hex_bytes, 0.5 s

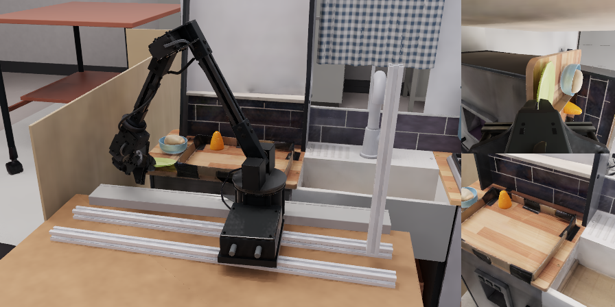R -186 458 1038, 20 54 82, 10 -84 53, 4. Camera 483, 0 38 92, 100 0 0

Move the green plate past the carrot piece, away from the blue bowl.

7FB8C2783801801804FFF
